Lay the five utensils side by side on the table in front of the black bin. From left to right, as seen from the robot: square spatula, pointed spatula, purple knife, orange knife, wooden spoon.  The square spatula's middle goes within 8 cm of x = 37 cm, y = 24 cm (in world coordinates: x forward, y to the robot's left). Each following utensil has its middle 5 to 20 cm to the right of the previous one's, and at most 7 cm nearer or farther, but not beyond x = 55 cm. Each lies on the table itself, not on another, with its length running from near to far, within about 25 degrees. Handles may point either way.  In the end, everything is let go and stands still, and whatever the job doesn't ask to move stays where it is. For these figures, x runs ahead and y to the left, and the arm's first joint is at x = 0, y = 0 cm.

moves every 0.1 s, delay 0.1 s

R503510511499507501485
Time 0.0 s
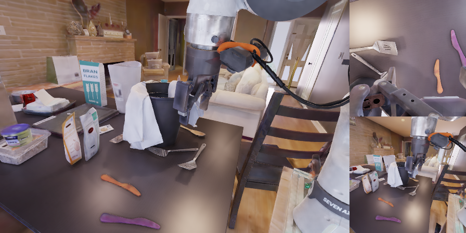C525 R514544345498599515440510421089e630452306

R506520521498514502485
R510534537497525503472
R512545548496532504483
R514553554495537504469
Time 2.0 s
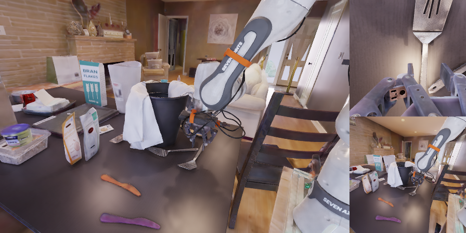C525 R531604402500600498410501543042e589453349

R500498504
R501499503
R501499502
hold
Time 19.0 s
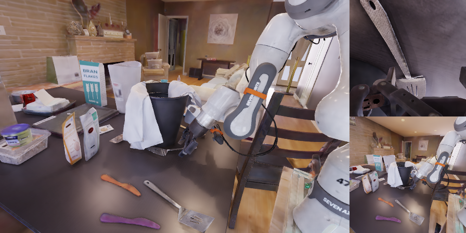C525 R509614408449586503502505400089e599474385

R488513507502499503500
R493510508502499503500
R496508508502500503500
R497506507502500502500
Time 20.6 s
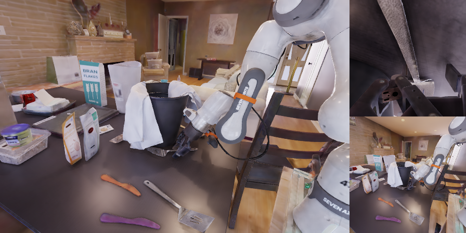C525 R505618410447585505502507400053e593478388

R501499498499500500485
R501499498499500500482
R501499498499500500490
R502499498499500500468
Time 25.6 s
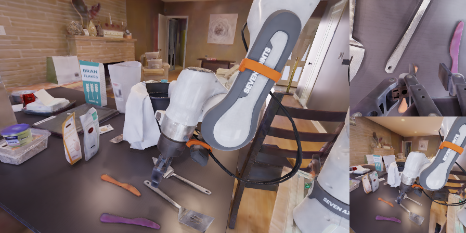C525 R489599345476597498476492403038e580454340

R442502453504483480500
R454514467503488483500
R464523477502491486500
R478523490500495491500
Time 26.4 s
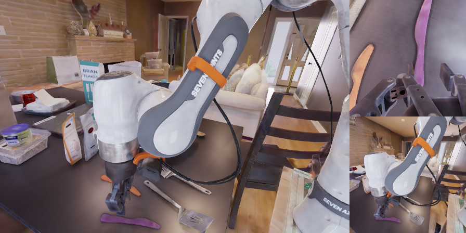C525 R471604329499600499495499400042e562464344

R499495498
R499496498
R500497499
hold
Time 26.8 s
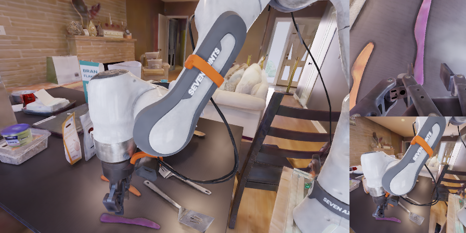C525 R470604329500600500495500400042e561465343

hold
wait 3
R502512501
R503525502
R503537501
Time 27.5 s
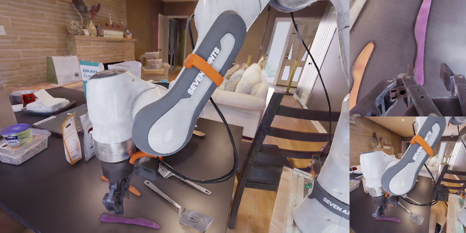C525 R470604329501600501495501400042e561465343

R501545499
R497541497498500502500
R495534496498500503500
R492523496498500503500
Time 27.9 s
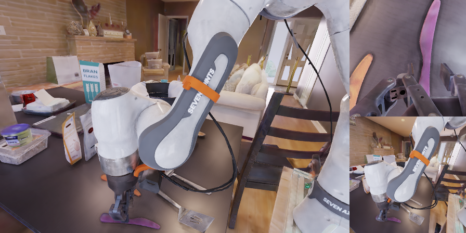C525 R473614330503600502495502400042e557469345

R491514497498500503500
R491508497499500503500
R492505498499500503500
R493505498499500503500
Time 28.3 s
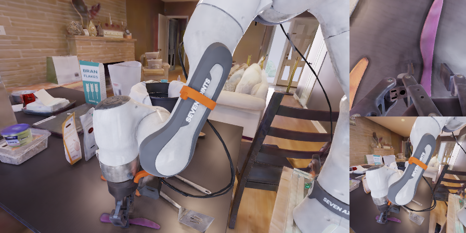C525 R473617330503600501494501400042e554471346

R493505498499500503500
R494505498499500503500
R495505498
R497504498
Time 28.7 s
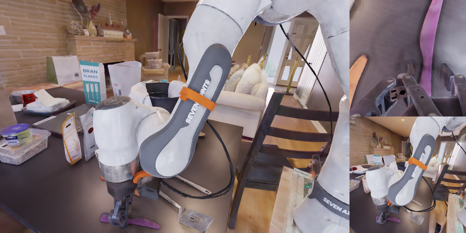C525 R471618330501600501494501400042e554471346

R498502499
R499501499500500500489
R499499500500500500489
R500499500500500500461
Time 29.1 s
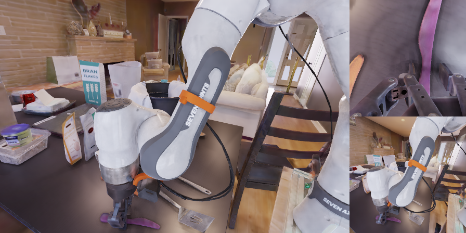C525 R471619329500600500494500400035e553472346

R500499500500500500470
R501499500500500500472
R501499500500500500482
R501500500500500500483
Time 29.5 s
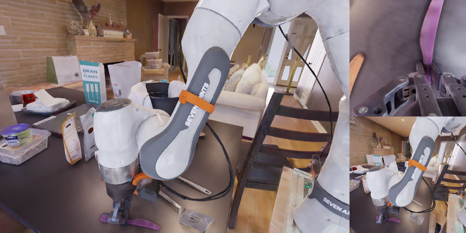C525 R470619329500600500494500400017e554472346

R501500500500500500483
R503486503
R506472505
R520464520500505500490
R536458534500509499490
R556466549500513498490
R569475557500514497490
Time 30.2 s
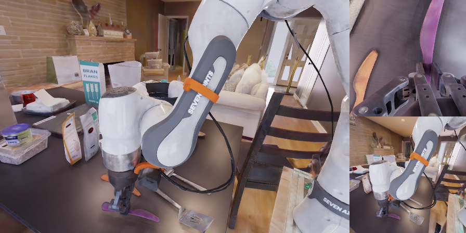C525 R472612335498600500488500401017e559468347

R576482558499515498490
R576486556499516499490
R575487555499517500490
R573487554500517500490
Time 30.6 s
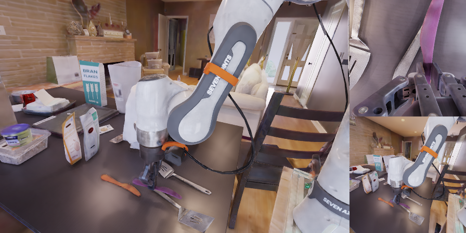C525 R490609354500600500470500405017e571460348

R568488556500516501490
R565490558500515501490
R556496557500513501490
R549501555500511501490
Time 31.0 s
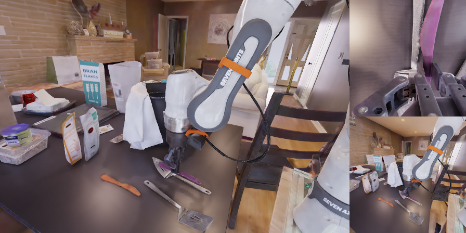C525 R506607370501600500455500411017e580456348

R537509547500508501490
R528515540500506501490
R516522528499504501490
R507528519
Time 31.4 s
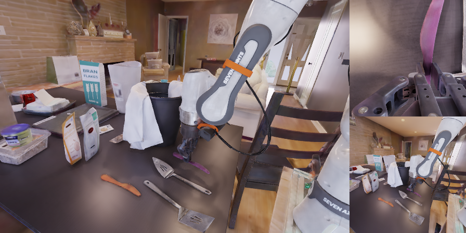C525 R519609388500600501443501418017e583456352

R500528511
R496525508
R495517504
R495510502
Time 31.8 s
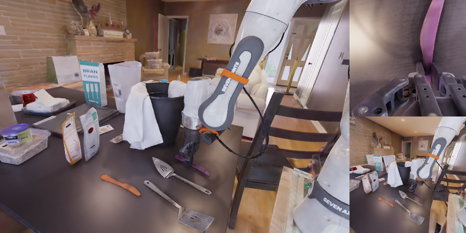C525 R521616392500600500443500418017e581459358

R496505501
R497502501
R498501501
hold
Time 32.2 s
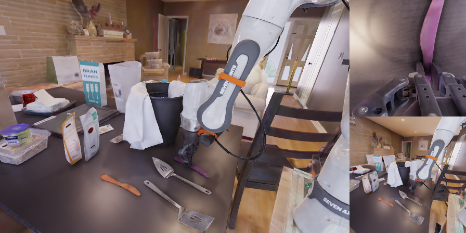C525 R520618392500600500443500418017e579460359

R500501500500500500524
R500501500500500500524
R500501500500500500524
R500500500500500500514
